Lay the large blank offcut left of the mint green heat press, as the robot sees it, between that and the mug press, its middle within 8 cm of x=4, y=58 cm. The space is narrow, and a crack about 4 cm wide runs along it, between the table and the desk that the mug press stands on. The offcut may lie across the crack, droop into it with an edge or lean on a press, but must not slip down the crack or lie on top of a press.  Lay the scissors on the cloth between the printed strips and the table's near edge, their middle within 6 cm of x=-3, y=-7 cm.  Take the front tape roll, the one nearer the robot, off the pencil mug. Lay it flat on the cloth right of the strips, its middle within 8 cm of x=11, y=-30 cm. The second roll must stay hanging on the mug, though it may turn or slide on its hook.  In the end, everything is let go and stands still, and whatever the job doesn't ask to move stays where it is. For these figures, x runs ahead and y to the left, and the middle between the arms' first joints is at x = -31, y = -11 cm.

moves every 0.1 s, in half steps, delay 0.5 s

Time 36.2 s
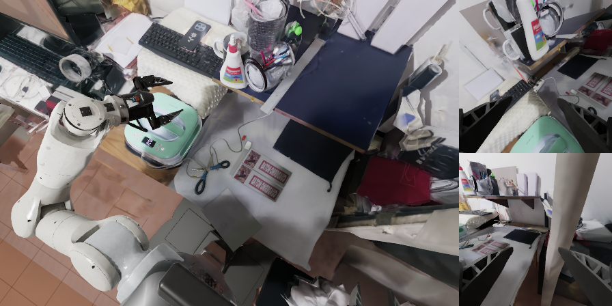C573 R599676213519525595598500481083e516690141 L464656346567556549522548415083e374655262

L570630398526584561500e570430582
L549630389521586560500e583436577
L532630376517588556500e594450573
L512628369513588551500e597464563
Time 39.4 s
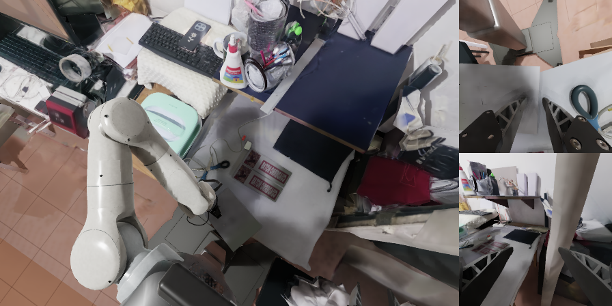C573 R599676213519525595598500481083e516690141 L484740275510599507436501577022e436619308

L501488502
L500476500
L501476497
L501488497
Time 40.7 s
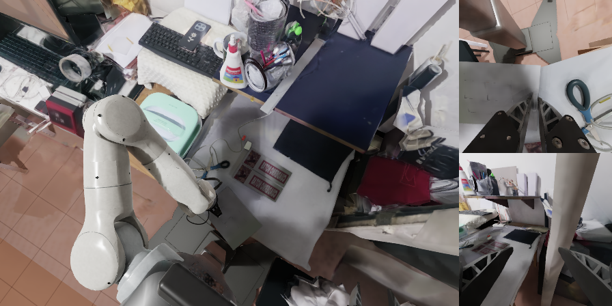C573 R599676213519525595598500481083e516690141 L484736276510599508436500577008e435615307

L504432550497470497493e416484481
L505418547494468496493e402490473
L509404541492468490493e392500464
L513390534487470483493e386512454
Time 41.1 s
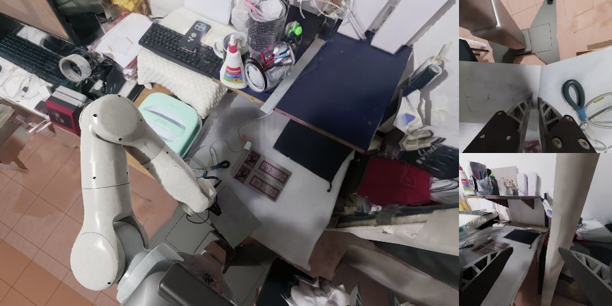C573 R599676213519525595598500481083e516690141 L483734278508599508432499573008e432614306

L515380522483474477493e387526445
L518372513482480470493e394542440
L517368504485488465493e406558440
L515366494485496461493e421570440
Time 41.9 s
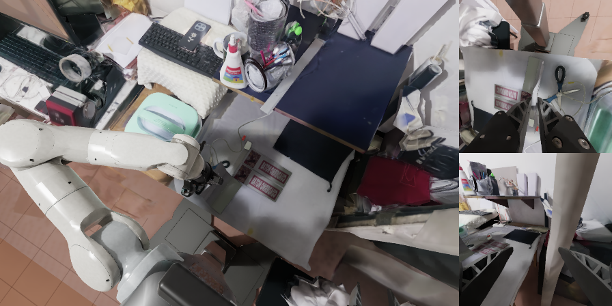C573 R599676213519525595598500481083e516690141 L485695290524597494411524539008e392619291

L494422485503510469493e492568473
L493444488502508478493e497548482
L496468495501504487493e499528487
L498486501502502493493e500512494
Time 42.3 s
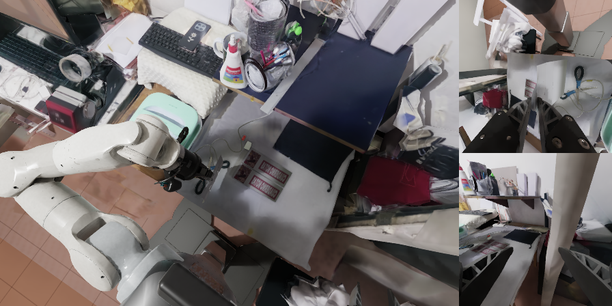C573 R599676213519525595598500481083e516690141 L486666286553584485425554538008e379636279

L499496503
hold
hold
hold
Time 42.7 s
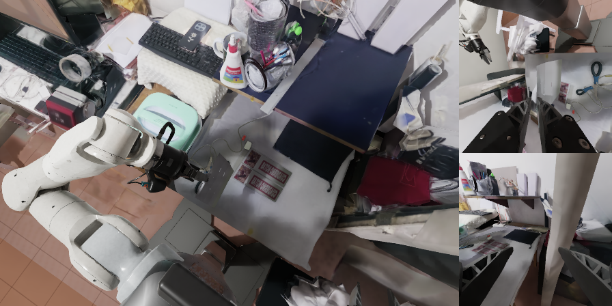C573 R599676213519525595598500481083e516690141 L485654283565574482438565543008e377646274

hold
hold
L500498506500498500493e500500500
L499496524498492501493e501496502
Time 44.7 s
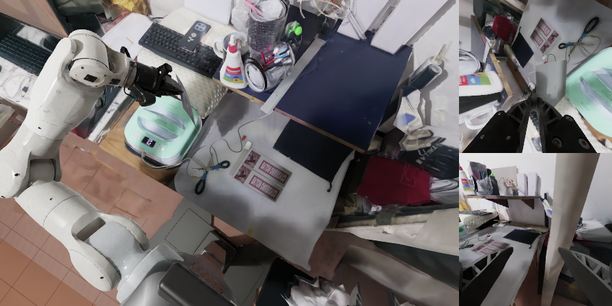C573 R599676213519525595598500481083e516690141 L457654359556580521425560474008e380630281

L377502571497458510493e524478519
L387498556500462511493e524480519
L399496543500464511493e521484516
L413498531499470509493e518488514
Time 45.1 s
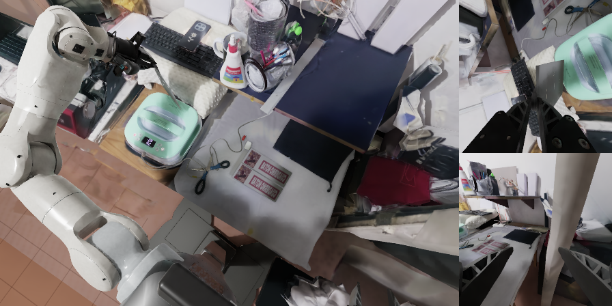C573 R599676213519525595598500481083e516690141 L431656383539585536435553446008e385624286

L431496522500476506493e517490511
L450494515501484504493e512492508
L471496509499490503493e508494505
L489500504e506498504
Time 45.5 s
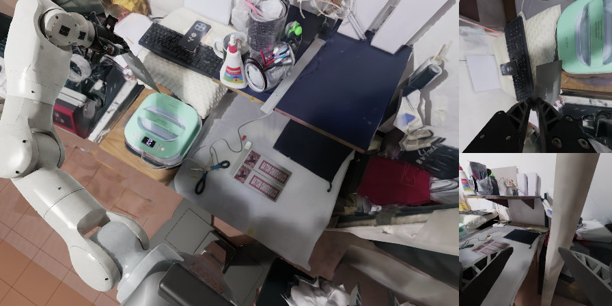C573 R599676213519525595598500481083e516690141 L408656396521587544449549429008e389620289

hold
hold
hold
hold
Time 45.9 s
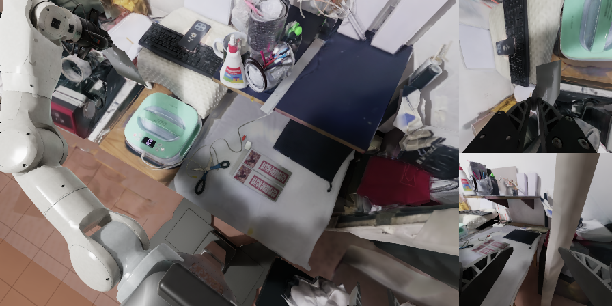C573 R599676213519525595598500481083e516690141 L397656399513588546457547423008e391618291

L499508503503500501493e494504496
L494534507506500500493e483512489
L492572507508500499493e473522480
L495602504507500497493e470530477
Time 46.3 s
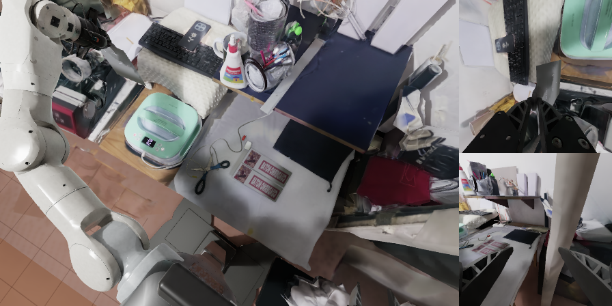C573 R599676213519525595598500481083e516690141 L397656399512588546457547423008e391619291

L507614497505502496493e471532479
L513606489502502495493e476530481
L513572489e484520487
L509530495e493508492
L506506498
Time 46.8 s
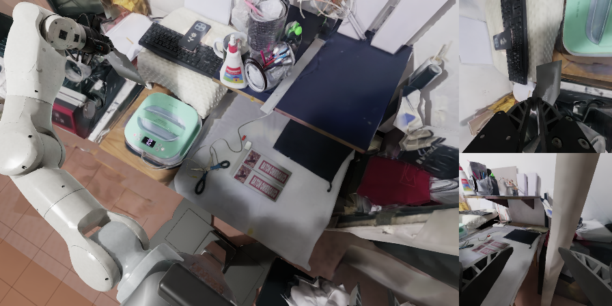C573 R599676213519525595598500481083e516690141 L395668401513585552459552425008e388622288

hold
hold
hold
hold
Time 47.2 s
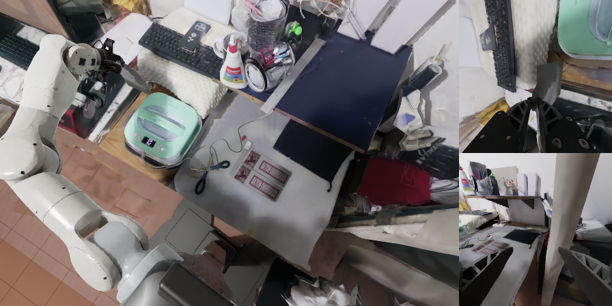C573 R599676213519525595598500481083e516690141 L397683400515584553459554426008e384626286

L498502494e493510492
L485504478501502497493e479528478
L475512458499504496493e466550462
L474512448499504496493e465572453
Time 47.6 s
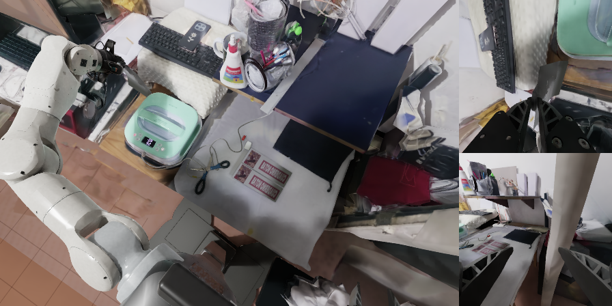C573 R599676213519525595598500481083e516690141 L397683400515584552459554426008e384627285

L475512445501504497493e474592450
L484514448505504496493e489610455
L492512456507502495493e506612461
L496506467507498497493e520600473
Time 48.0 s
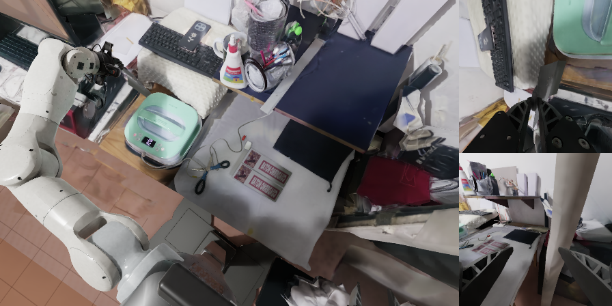C573 R599676213519525595598500481083e516690141 L393684395516584552459554426008e381634281

L500504477506498500493e526580484
L504500488506498498493e521548492
L505496496e507518497
hold
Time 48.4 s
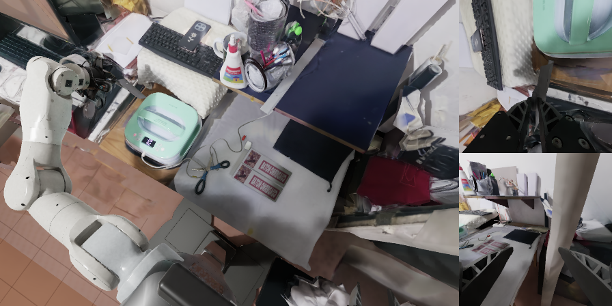C573 R599676213519525595598500481083e516690141 L387688384517583553459555427008e378652273

hold
hold
hold
L499514496e500506494
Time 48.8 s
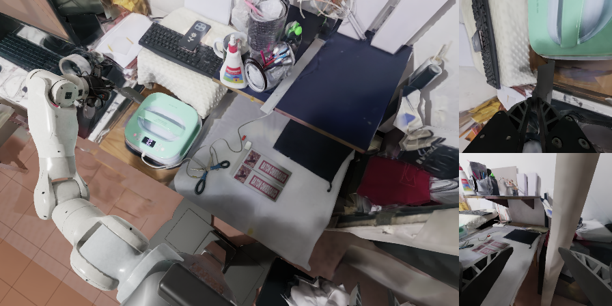C573 R599676213519525595598500481083e516690141 L387689380517581556460557428008e381664270

L490546485502502499493e503526475
L480586465504504499493e506550448
L468616439505504496493e509564424
L455624417505502496493e512564403
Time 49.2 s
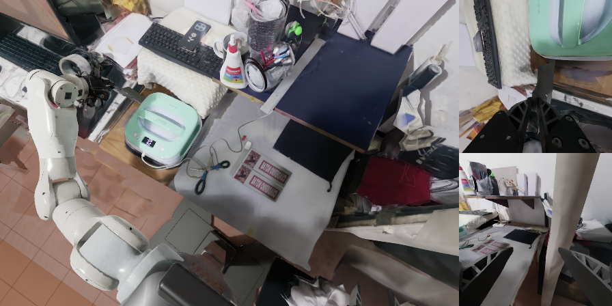C573 R599676213519525595598500481083e516690141 L387689380517581556461558428008e381666269

L445620397e515554394
L445600390502498499493e516540395
L452572403500496500493e515526411
L469540437e509512445
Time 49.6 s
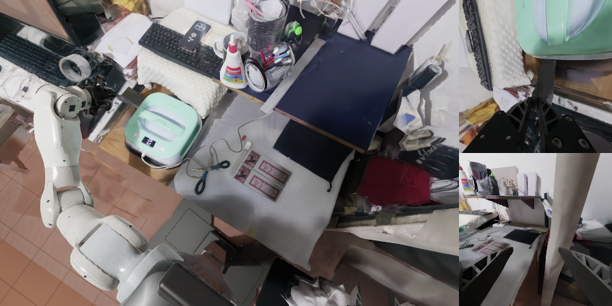C573 R599676213519525595598500481083e516690141 L383705374520579558460560431008e382673259

L489512476e503504480
hold
hold
hold
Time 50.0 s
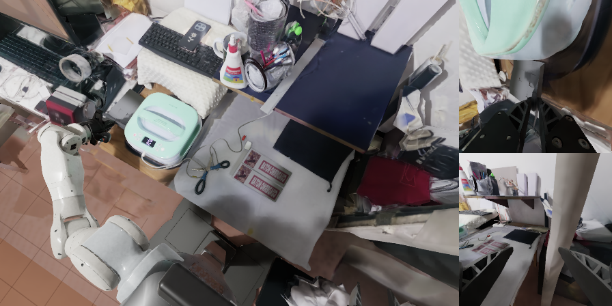C573 R599676213519525595598500481083e516690141 L372726352520578559462561431008e385682241

hold
hold
L500500500500500500533
L500500500500500500533
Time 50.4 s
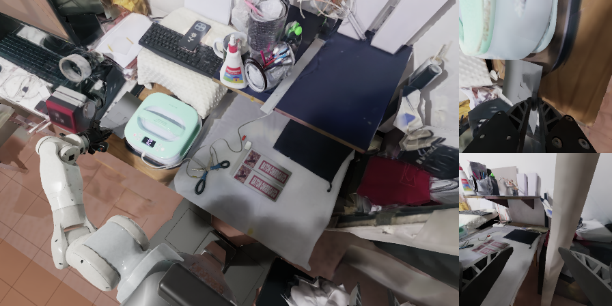C573 R599676213519525595598500481083e516690141 L371728349519579559462561431008e386683236

L500500500500500500524
L500500500500500500505
hold
hold
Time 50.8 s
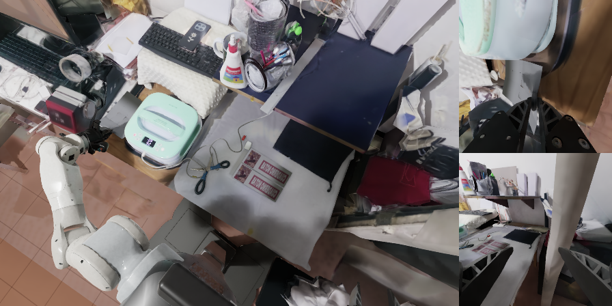C573 R599676213519525595598500481083e516690141 L371728349519578559462561431016e386683236

hold
hold
hold
hold
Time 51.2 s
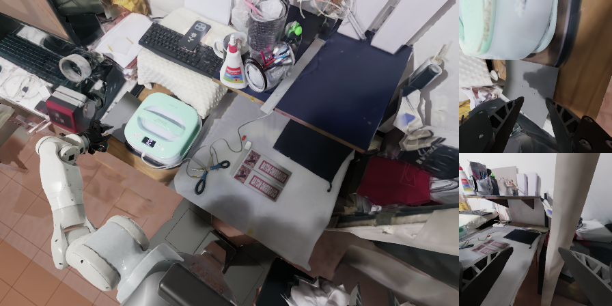C573 R599676213519525595598500481083e516690141 L371728349519578559462561431040e386683236

hold
L496482500503498501500e497496497
L486440497503496501500e484482491
L484390491503494501500e469466486
L497360486e462454485
L517360478501504502500e464452484
L531386475498508501500e470456490
L527428481498506501500e482470492
L512474491e492488497
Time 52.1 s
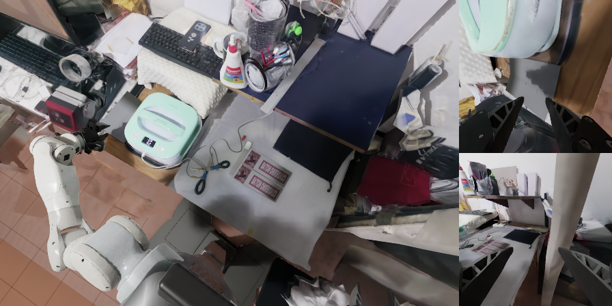C573 R599676213519525595598500481083e516690141 L369716348518578560464562430040e383680234

L502496499
hold
hold
hold
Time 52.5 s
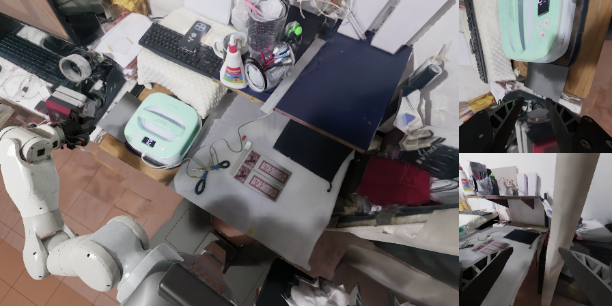C573 R599676213519525595598500481083e516690141 L373693343520578559462562431040e377672232

L513496506499504503500e498496505
L549488522499516509500e491488521
L602478538499532515500e483474541
L651474543500546523500e479460562
L688480533498558529500e478450577
L713494508496568534500e484438592
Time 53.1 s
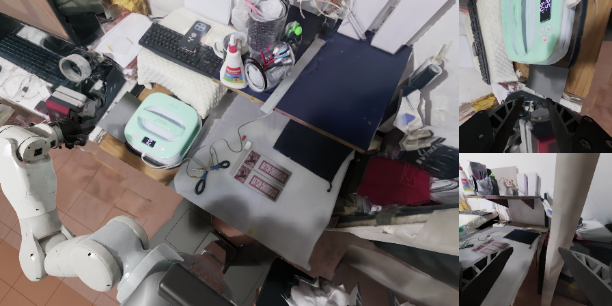C573 R599676213519525595598500481083e516690141 L374692344519578559461561432040e376670234

L718510476495572536500e492430597
L711532441494574539500e502424600
L688550409490574540500e514422598
L653562386487572539500e525424593
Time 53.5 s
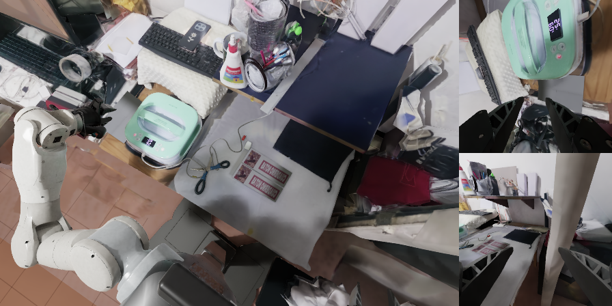C573 R599676213519525595598500481083e516690141 L402687352524582552433553448040e373663245

L613566375486566537500e532430584
L576566374487556533500e535438570
L544556387487546528500e534448555
L520542413492534523500e528464541
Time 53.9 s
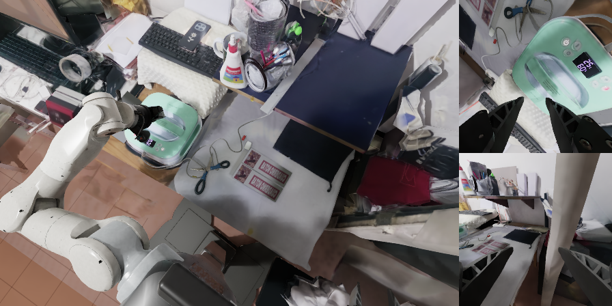C573 R599676213519525595598500481083e516690141 L445693342523591535404528490040e373648265

L508524448494520513500e517478523
L503508480498508505500e507490508
L500500496
hold
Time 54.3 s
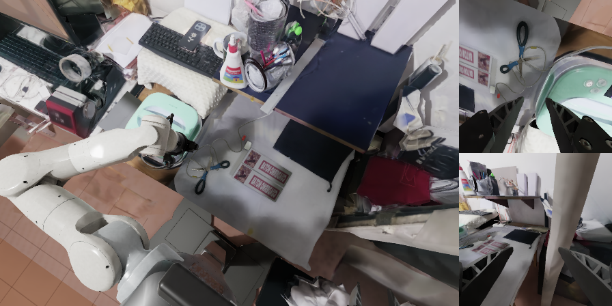C573 R599676213519525595598500481083e516690141 L462705318511598519404505529040e379635279

hold
hold
hold
hold
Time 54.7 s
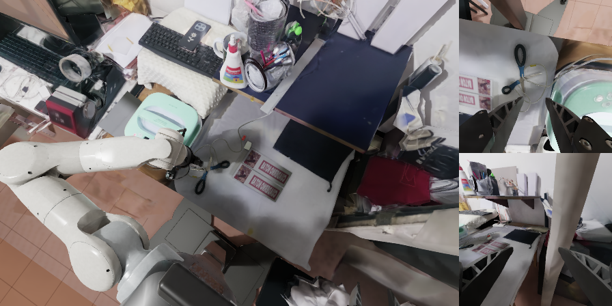C573 R599676213519525595598500481083e516690141 L463708311506598516407500537040e382632284

L507512495e508492510
L521540483496496501500e533472535
L535574474494496502500e564454561
L538600470e591452574
L533604474501500504500e605462573
L524590480505502502500e599476558
L513558489504504500500e567488534
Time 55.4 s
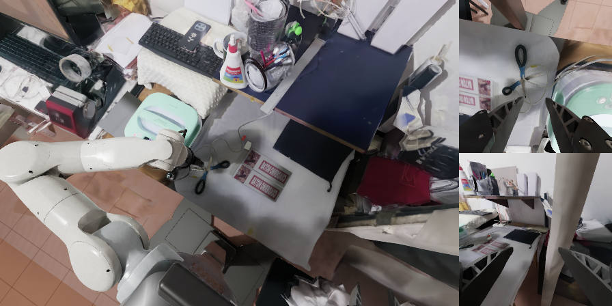C573 R599676213519525595598500481083e516690141 L466711310507599515407501536040e387629287

L501524497e526494512
L497506503
L497502503
hold
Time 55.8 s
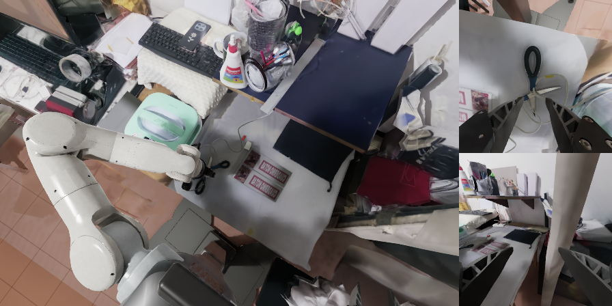C573 R599676213519525595598500481083e516690141 L474731304507599516407501536040e401622299

hold
hold
hold
hold
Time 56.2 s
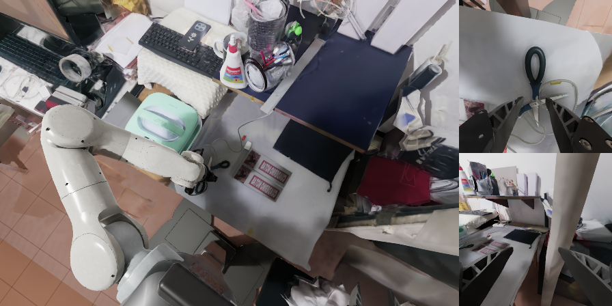C573 R599676213519525595598500481083e516690141 L474734303506598516407500537040e408621302

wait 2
L501512502500500500494
L501524504500500500494
L500530500
L500530500
L502520499
L503506501500498500466
L503500501500498500466e510492503
L502500499500500500480e509492501
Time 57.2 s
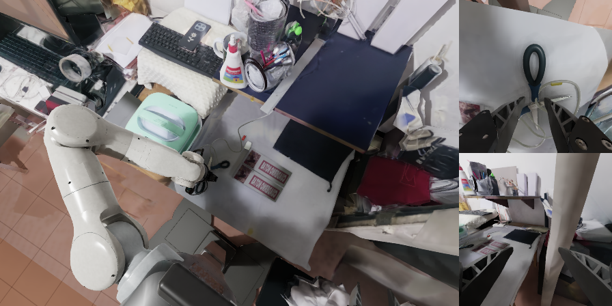C573 R599676213519525595598500481083e516690141 L474737304506598517407500537035e410622303

L500500500500502500484
L499500498500500500484
L499500498498500501484
L510494498
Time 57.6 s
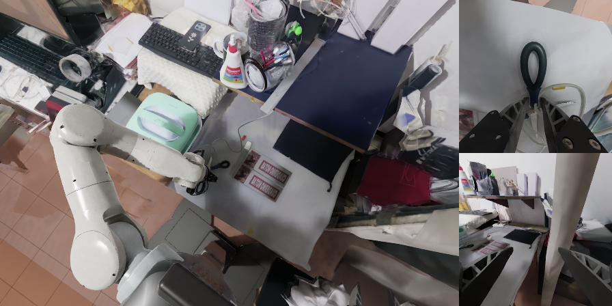C573 R599676213519525595598500481083e516690141 L474740304506598517407500536017e412623304

L522488500
L529484502
L527484503
L527484503
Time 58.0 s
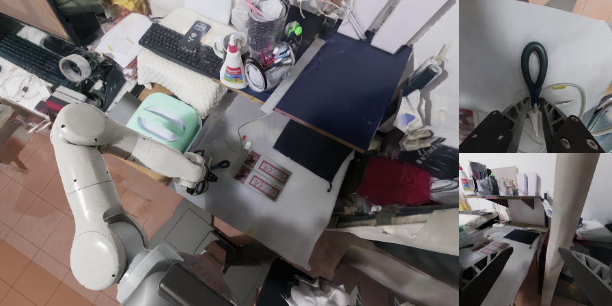C573 R599676213519525595598500481083e516690141 L474740305506598516407500536017e413622304

L522486502e525482503
L518490502e525482503
L514492503
L514494503
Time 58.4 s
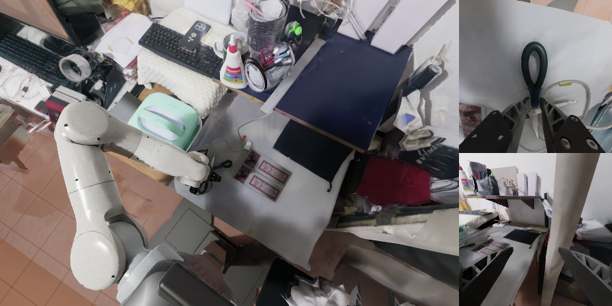C573 R599676213519525595598500481083e516690141 L478738304506599516407500536017e415621305

L517492504
L514494503
L511496500
L509496501
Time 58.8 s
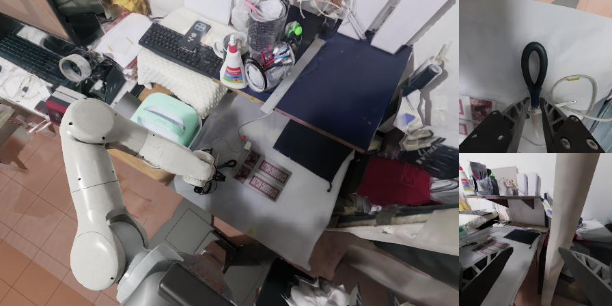C573 R599676213519525595598500481083e516690141 L482735304506599515407500537017e420619306

L511496500
L511496502e517488500
L511496502e517486500
L508494505
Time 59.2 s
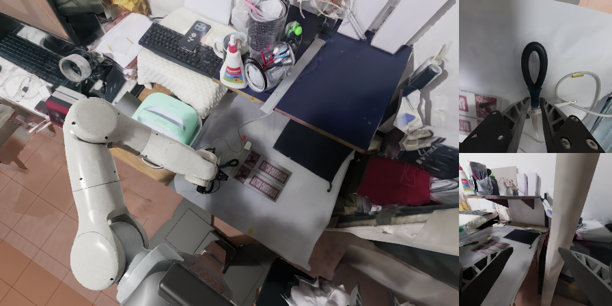C573 R599676213519525595598500481083e516690141 L485734304506599516407500537017e422618306

L509496501
L511494502
L511494502
L510496503
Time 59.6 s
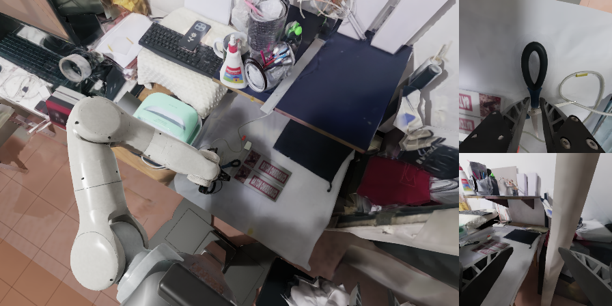C573 R599676213519525595598500481083e516690141 L487734304506599516407500537017e424617306

L507496502
L504498500
hold
hold
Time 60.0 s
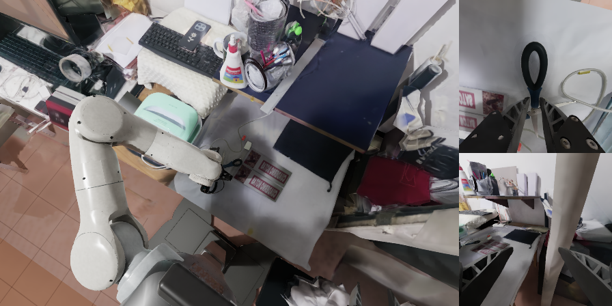C573 R599676213519525595598500481083e516690141 L488733305506599516407500536017e426616307

hold
hold
L507500497501506497490e504500500
L525500488502522495490e513498501
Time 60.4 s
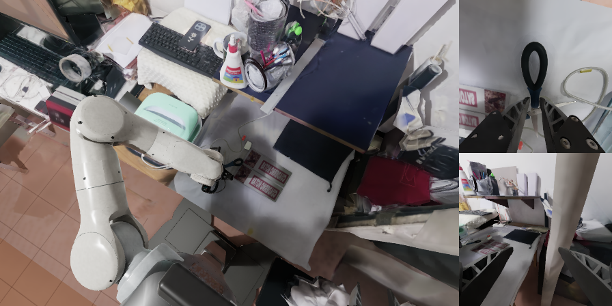C573 R599676213519525595598500481083e516690141 L489732305506599516407500536017e427616307

L546502474504542494490e529498504
L558504456502560495490e542498503
L564504437502572495490e550498502
L559506424500578496490e554498501
L545510412500582500490e558498499
L528512412501580504490e557500497
L513512418500574506490e552502495
